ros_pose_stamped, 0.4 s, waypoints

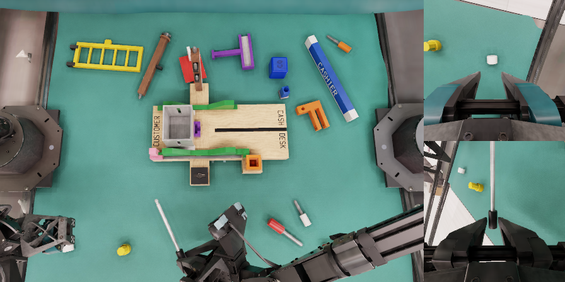R -239 65 61, 6 78 -62, 44 -58 -69, 14. L -208 331 71, -25 -5 -97, -20 98 0, 34. Camera -130 10 673, 22 0 -98, 0 -100 0
right_pose: {position: {x: -0.2390, y: 0.0654, z: 0.0610}, orientation: {x: -0.880, y: -0.190, z: -0.121, w: 0.417}}
right_gripper: {position: 0.0144}
left_pose: {position: {x: -0.2079, y: 0.3307, z: 0.0714}, orientation: {x: 0.099, y: -0.987, z: 0.014, w: 0.128}}
left_gripper: {position: 0.0337}

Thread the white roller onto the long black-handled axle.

right_pose: {position: {x: -0.2391, y: 0.0656, z: 0.0638}, orientation: {x: -0.880, y: -0.186, z: -0.124, w: 0.418}}
right_gripper: {position: 0.0000}
left_pose: {position: {x: -0.2062, y: 0.3335, z: 0.0560}, orientation: {x: 0.097, y: -0.987, z: 0.013, w: 0.126}}
left_gripper: {position: 0.0347}
